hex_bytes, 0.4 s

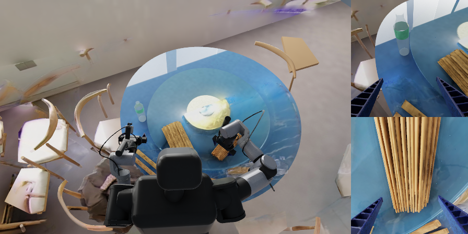R 295 1301 498, 0 100 0, 72 0 -69, 103. L -265 1157 556, 7 56 83, 100 0 -8, 103. Camera 1348, -1 86 50, 100 1 0

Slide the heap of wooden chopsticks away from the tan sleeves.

7FF802855800800800000800800800800800800000
